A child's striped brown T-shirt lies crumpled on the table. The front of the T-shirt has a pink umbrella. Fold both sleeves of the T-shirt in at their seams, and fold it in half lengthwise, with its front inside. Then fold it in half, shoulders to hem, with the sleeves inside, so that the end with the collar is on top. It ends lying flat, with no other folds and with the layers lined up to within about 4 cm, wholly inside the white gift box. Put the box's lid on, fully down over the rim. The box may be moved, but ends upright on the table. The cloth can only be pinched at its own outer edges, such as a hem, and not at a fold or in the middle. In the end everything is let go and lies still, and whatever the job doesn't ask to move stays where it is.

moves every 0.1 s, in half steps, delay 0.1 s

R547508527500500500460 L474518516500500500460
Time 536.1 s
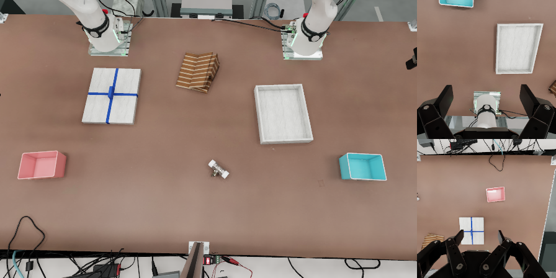C572 R349630319500600505400499505088e362568434 L632612332498599510400499497088e627565441

R594516555500500500460 L448536529497502500460
R637524583497500500460 L423552544497502500460
R662524604496500501460 L407558556494502500460
R662524617493500501472 L404558567492500500474
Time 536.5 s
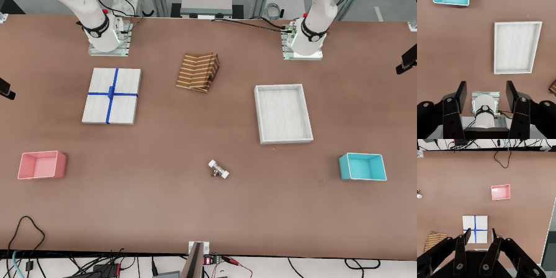C572 R361633323500600507400500504052e363567438 L626617333499599511400499498051e626564444

R654524622493502501483 L407556573492500500484
R644526620493502501500 L411556574490500501500
R640528616494502503500 L412556573491500502500
R641530612493502501500 L412558570491500502500
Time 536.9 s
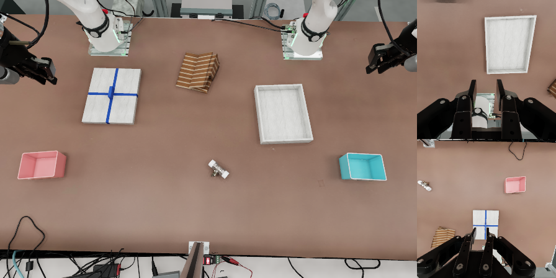C572 R387636338500600506400500503030e365564451 L612626341501600509400501500030e625564453

R646530608494504500500 L408558569493498504500
R649528605493504498500 L408558566493498504500
R652528605494504497500 L408556566491498505500
R650526604496504496500 L410556564491500505500
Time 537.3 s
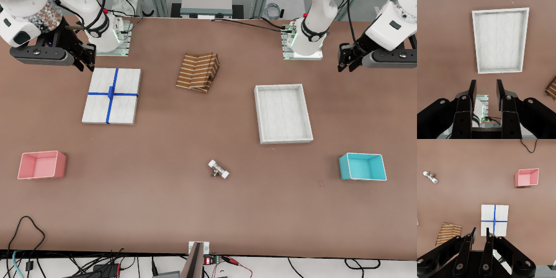C572 R409641353498600504400498502030e365564460 L599635349501600508400501501030e624564460

R650526604496504496500 L411556566490500504500
R649526602496504496500 L411554566491500502500
R648524601496504496500 L411554566493498504500
R649524599497504494500 L411552566493498504500
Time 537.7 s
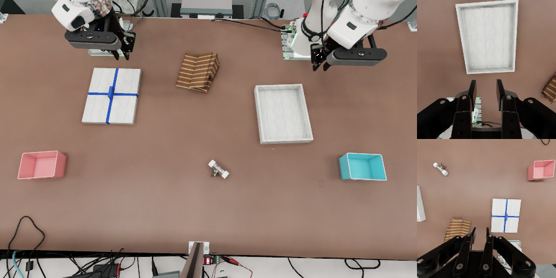C572 R433645367498600502400498501030e367564464 L586644356502600505400502502030e624564466

R650526598497504494500 L413552565493498504500
R652528594499504496500 L415552562493500504500
R652530591499504496500 L417550560493500504500
R639526576502504496500 L427544554493498504500
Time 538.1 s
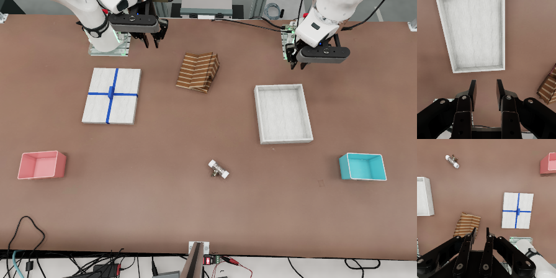C572 R455649382498600499400498501030e369564464 L573653364502600504400502503030e623564468

R624520563502504496500 L437536547493498504500
R593510539504504496500 L455524536494498505500
R569504521 L469514529495498507500
R544500506 L482504519497496506500
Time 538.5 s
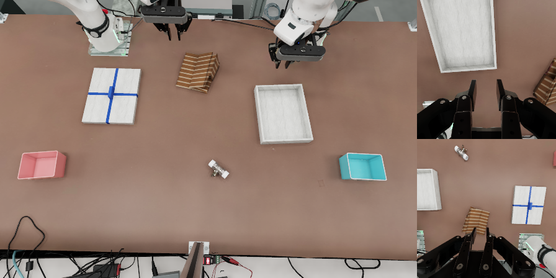C572 R471653393499600500400499501030e373564461 L564660369503600502400503505030e622565469

R526496498 L490498515497496506500
R517494498 L492494512497496506500
R513494499 L491492511497496506500
R511492498 L492494512497496506500
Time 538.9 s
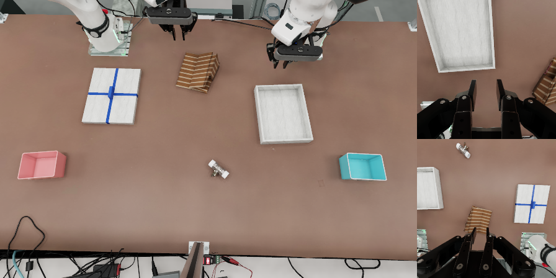C572 R474653394500600501400500501030e375564458 L563661370502600502400502504030e622565469

R510494499 L492494512497496506500
R510494499 L494494511
R507498499 L498494510
R504500499 L501496507
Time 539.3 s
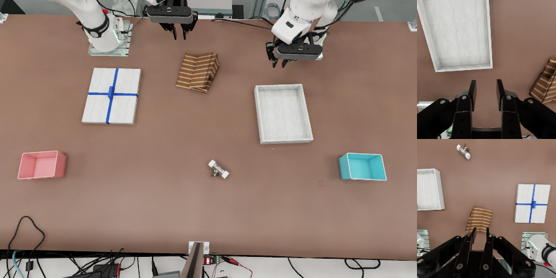C572 R475652394500600501400500503030e375564458 L562660371500600501400500503030e623565470

hold
hold
hold
R496500498 L497502497
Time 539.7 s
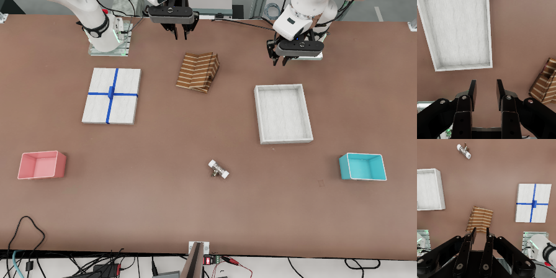C572 R476653394501600501400501503030e375564457 L563659372500600500400500502030e623565473

R496498498 L497502497
L497502497
L497502497
L497502497
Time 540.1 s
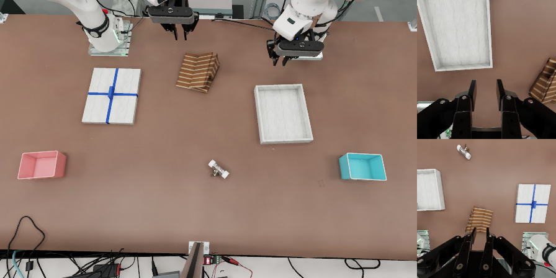C572 R475653393500600501400500503030e376564457 L563660372500600500400500502030e623565473

L497502497
L497502497
R513548505499506496500 L497502497
R529598508498510489500 L497502497
R544646509496514484500 L497502497
R548676513498516483500 L497500497
R545684513499516482500 L497500497
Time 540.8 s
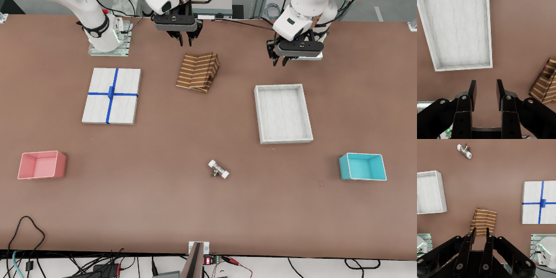C572 R480664394505600499400505507030e377565455 L563660372500600500400500502030e623565472

R545680510499516482500 L497498497
R544672509498516480500 L497496497
R544666506499516482500 L497496497
R538648506499514484500 L497496497
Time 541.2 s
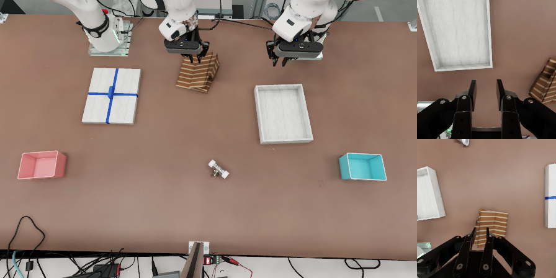C572 R488690396514599497402514515030e384568444 L562660372500600500400500502030e623565472

R532634506499512487500
R524610500500508492500
R517592495500506494500
R512572492
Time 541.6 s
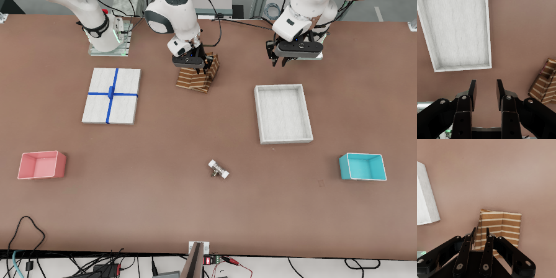C572 R493710397519598496404519520030e393574432 L562660371500600500400500503030e623565472

R513556488
R510538488
R509526489
R505514490
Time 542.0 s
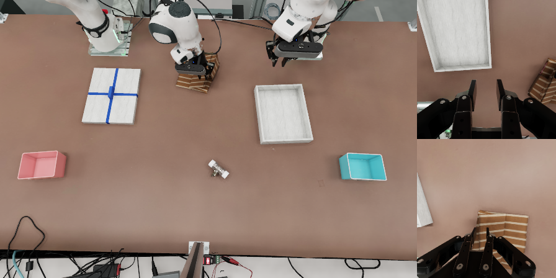C572 R494718397519598497404519521030e398578427 L562660371500600500400500503030e623565472

R502506490
R500502492
R500500492
R499500493
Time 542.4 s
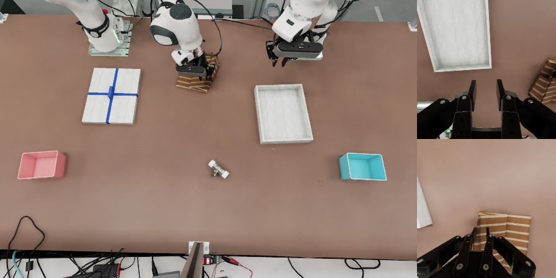C572 R495719396520598496404520521030e399579427 L562660371500600500400500503030e623565472

R497502497
hold
R497502503
R497502503
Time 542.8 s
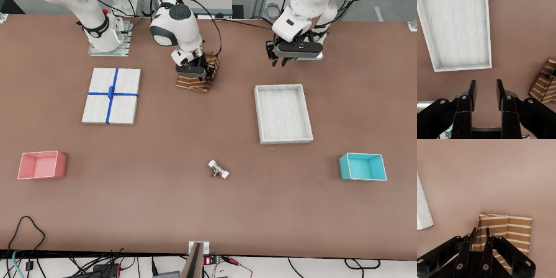C572 R495719395520598496405521521030e399579427 L562660371500600500400500503030e623565472

R496502504
R496500501
R496500501
R496500501
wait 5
R499496499499500501470 L491504517499528499500
R499496499499500501470 L480510532499554499500
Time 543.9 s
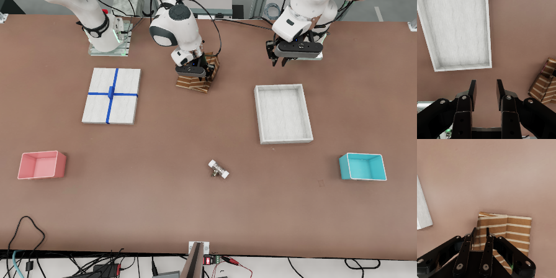C572 R495720396520598496405521521029e399579427 L562660371500600500400500504030e623565472

R499496499500500500471 L470516547500578500500
R500496500500500500485 L467520555500588500500
R500496500500500500487 L469524558499590501500
R500496500500500500487 L474526557499590501500
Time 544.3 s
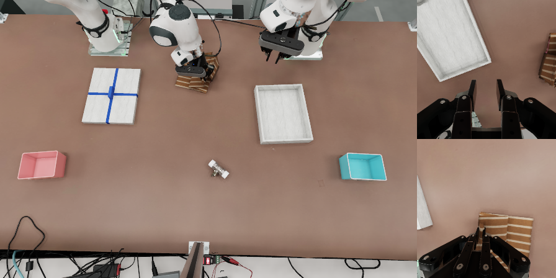C572 R495720396520598496405521521012e399579427 L556661377501600501408500539030e624565472

R473472506500500506487 L477526554497592503500
R447450511502500511490 L477524551496592504500
R417438519504500516490 L475524550496592504500
R396432526505500517490 L475522550496592504500
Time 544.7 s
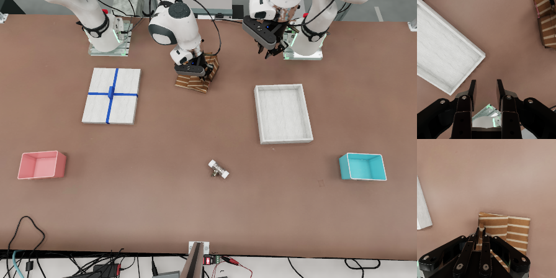C572 R493718396518598495404519522012e397577429 L550664386502600502436499576030e627565471

R380448532505498514490 L475522550494592505500
R371470535504496510490 L477522549494592505500
R374500535503496503490 L478522547494590505500
R380524535502496496490 L480522546494590505500
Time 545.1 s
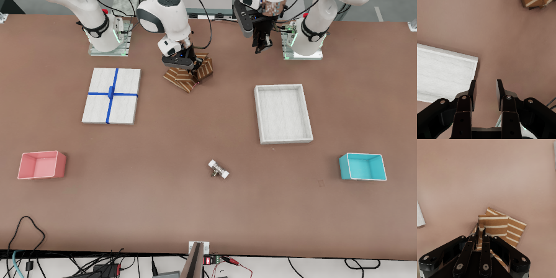C572 R478711399512599496403512523012e389570438 L545666394502600503477498597030e629565471

R403538527499496487490 L484520539494580505500
R421544521499496484490 L487518531496570504500
R447538514498496486490 L494516520494550503500
R467528509498496489490 L498514510494536503500
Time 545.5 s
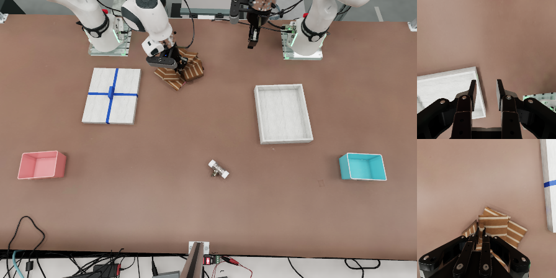C572 R464716403516599496404517522012e384568444 L540668401501600503516497599030e630565470

R486514502499496493490 L504512502494522503500
R499506501 L509512495494514503500
L510510490494508503500
R504500499 L510510490494506503500
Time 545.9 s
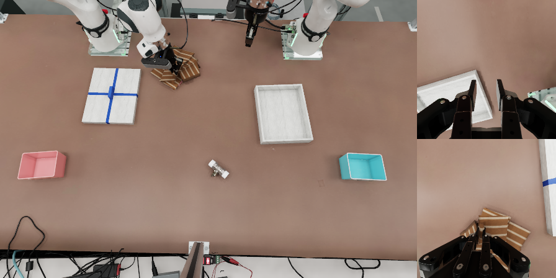C572 R460719403519598495404520522012e384568444 L539669403501600503526497596030e631565470

R506500500 L510510490494506503500
R504500499 L510510490494506503500
R504500499 L510508493494504503500
L507504496
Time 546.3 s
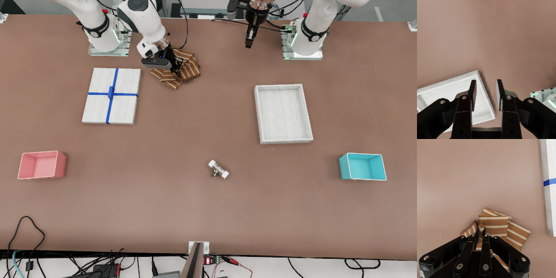C572 R461719403520598495404520521012e384568444 L540670402501600502528498596030e631565470

L507498499
R503502500 L506494500
R504502502 L504494502
R503502500 L503494500
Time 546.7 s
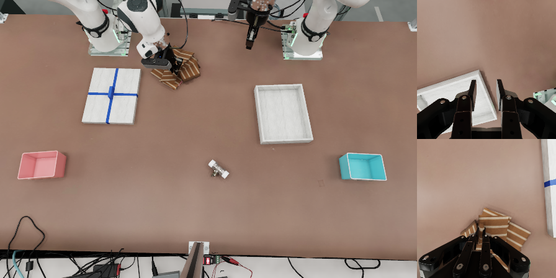C572 R460719403520598495404521521012e384568444 L540670402500600500529500596030e632565470

hold
hold
hold
hold
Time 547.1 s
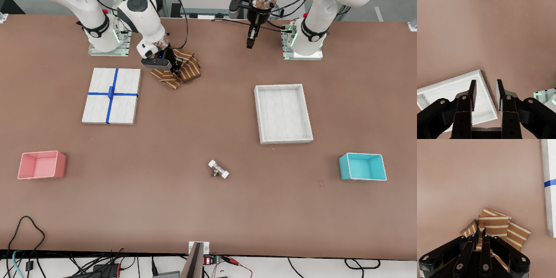C572 R460719403520598495404521520012e384568443 L541670402499600499529501596030e633565471

hold
R503518500 L490508501501524499500
R503534500 L480512505501548499500
R503544500 L473518506501566499500
R500548500 L464524506501572499500
R503540503 L463526501501566499500
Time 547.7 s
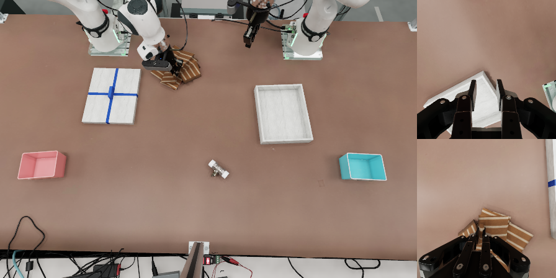C572 R460722403521598495404521520012e386569440 L539670403499600499550501587030e633565470

R504530504 L465526500501558499500
R505518506 L470522497503542497500
R505508506 L475516496503530497500
R503502506 L478510493503516497500
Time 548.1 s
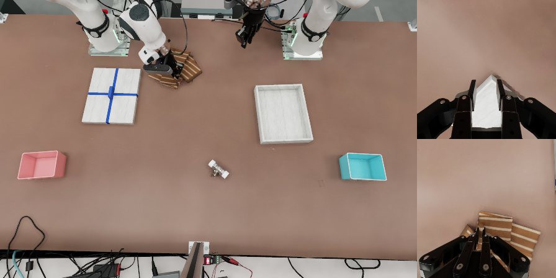C572 R461726403521598496404521520012e389571435 L537673404499600499572501569030e632565467

R501500504 L479506492503508500500
R500502506 L479504492
R500502506 L479504492
R500502506 L480504494
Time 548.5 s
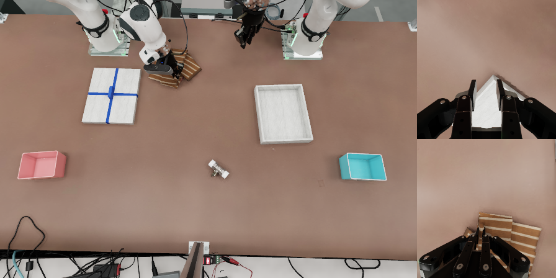C572 R461726403521598496404521520012e389571435 L537673404499600499576501565030e632564466

R500500506 L482504495
L485504495
L490504495
L496502498
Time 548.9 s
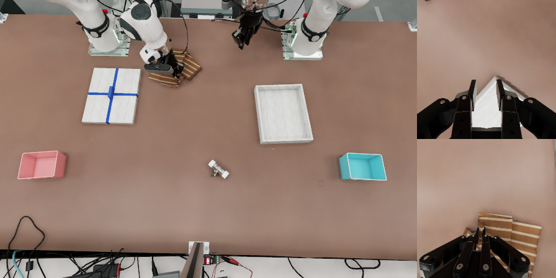C572 R461726403520598496404521520012e389571435 L534674404500600500576500565030e630564465

hold
L504496502
L504496502
L504496502
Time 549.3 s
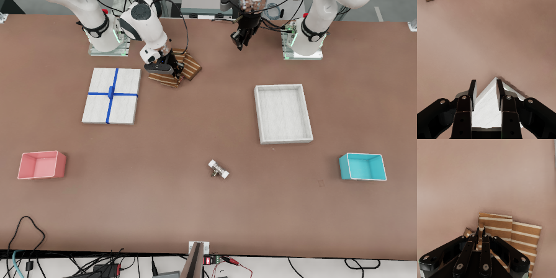C572 R461726403520598496404521521012e389571435 L534674403500600500576500565030e629564463

L504496502
L504496502
L504496502
L504496502
L504496502
R497500500500500500518 L504496502
R497500500500500500518 L506498503
R497500500500500500518 L506500503
R497500500500500500510 L506502503
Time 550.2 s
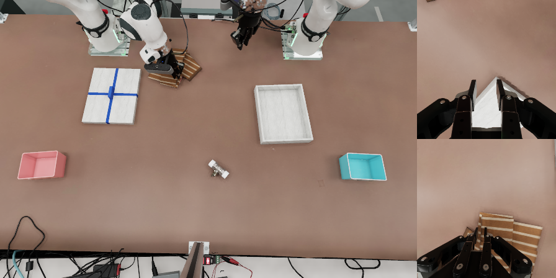C572 R461726403520598496404521521024e389571435 L533673403499600500576501565030e629564464

L506504503
L506504503
L506504503
L504502502
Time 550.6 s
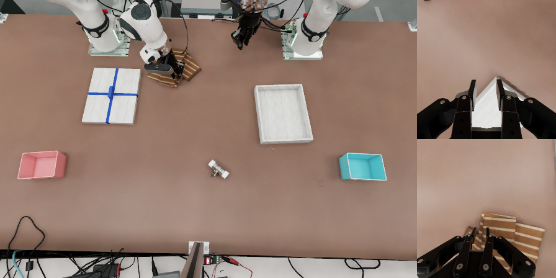C572 R461726403520598496404521521029e389571435 L534674403499600500576500565030e629564464

hold
hold
hold
L480512502500526500500
L463528504500552500500
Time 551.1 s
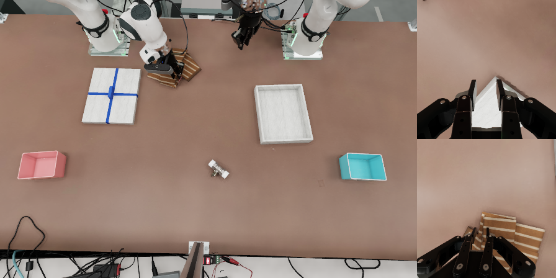C572 R461726403520598496404521521029e389571435 L534674403500600500577500564030e629564464

R494482500 L455534504500560500500
R492464500 L449540501501554499500
R486446499 L451544497500548497500
R483432497 L449542492500544497500
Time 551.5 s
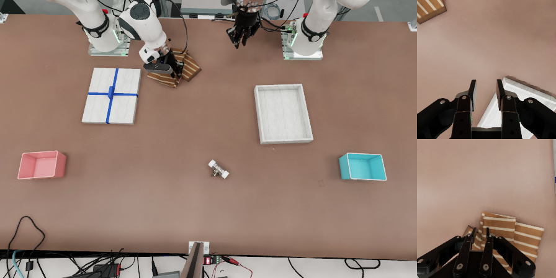C572 R461725404521598496405521521029e387570437 L531676406499600499591501541030e628564462

R468402483497494506500 L438544492501558499500
R453376473498492510500 L427548491501570499500
R435350456498488513500 L417554493503580497500
R426332443498486513500 L414560492503582497500
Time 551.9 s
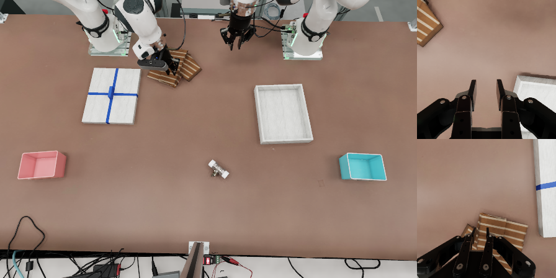C572 R455715401517599498403517520029e381566449 L526681407499600499599501511030e623564458

R425322436498484513500 L411562492503582497500
R429320435501482510500 L411564492503582497500
R435326435501480510500 L420558493502572496500
R436332434502480511500 L427552491500564497500
